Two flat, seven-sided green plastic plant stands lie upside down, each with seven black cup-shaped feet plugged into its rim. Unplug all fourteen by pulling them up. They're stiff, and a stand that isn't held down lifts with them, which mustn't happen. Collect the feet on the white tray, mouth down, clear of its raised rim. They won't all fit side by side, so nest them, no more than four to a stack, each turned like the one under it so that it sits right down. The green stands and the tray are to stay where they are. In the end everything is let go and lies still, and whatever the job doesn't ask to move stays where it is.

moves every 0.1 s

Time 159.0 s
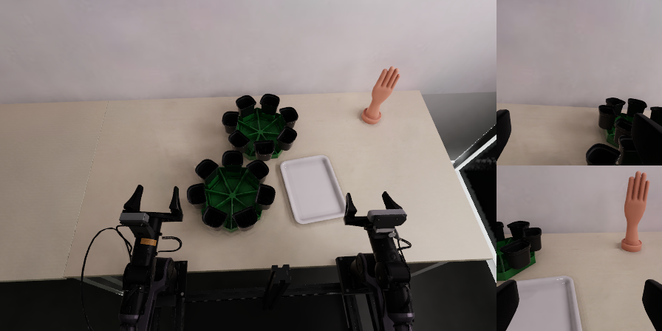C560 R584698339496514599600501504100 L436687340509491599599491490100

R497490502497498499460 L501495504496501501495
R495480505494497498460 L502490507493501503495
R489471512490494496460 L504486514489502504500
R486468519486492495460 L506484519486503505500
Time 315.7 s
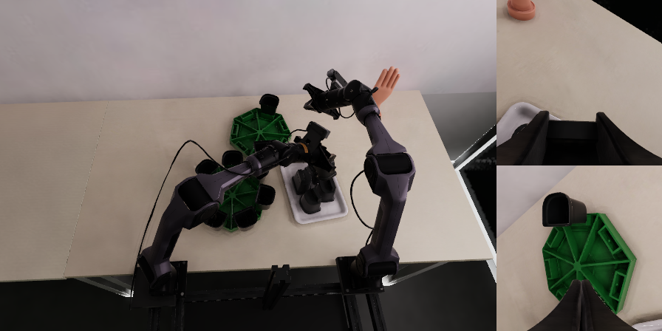C560 R550702425451575545573564474000 L564702376576557533551481416039

R504500508502503500500 L521504477509520508490
R503500508502503500500 L515503482505514505490
R503500508502503500500 L512504484504512504490
R503500507502503500500 L511504485504511503490
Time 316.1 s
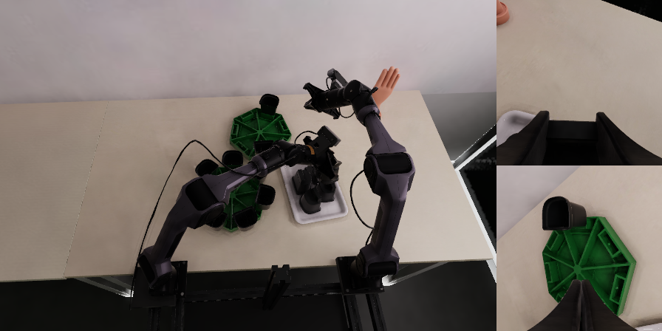C560 R550702427452574547572564473000 L568704372576559525537492408039

R502499505 L512504485504511503490
R502499503 L511503485503510503490
L508501487501507501490
L507502488500506501490
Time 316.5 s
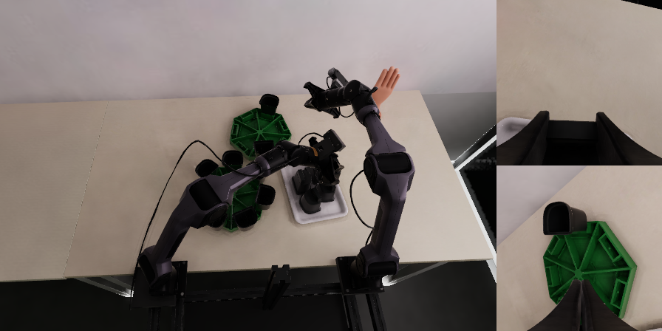C560 R551701428452574548572564473000 L571705369577561521529498404039

L506504489500505500490
L507506488500505501490
L507506488500505501490
L506505490499504500490
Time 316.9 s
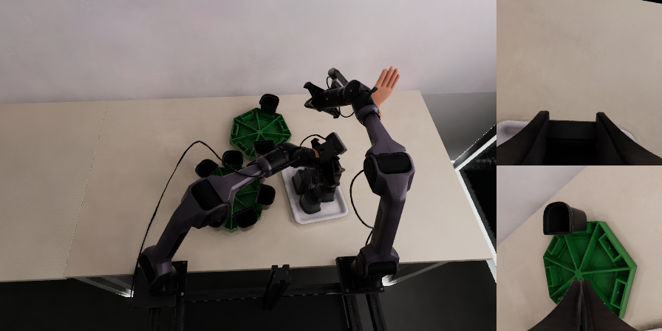C560 R551701428452574548572564473000 L572707368577561520525500403039

L504502492
L503499493
L503498494
L502499494
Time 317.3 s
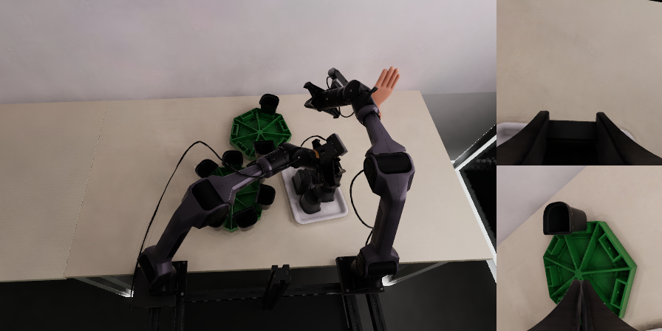C560 R551701428452574548572564473000 L572707367577561518523500403039

L502499494
L502499495
L501499495
L501499497
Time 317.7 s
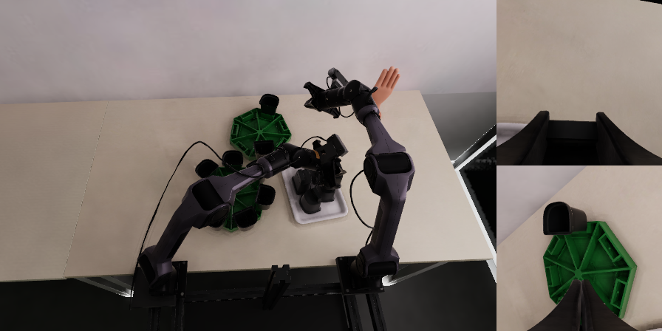C560 R551701428452574548572564473000 L573707366577561517522499403039

L501499498
hold
hold
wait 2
L499502500501499499490
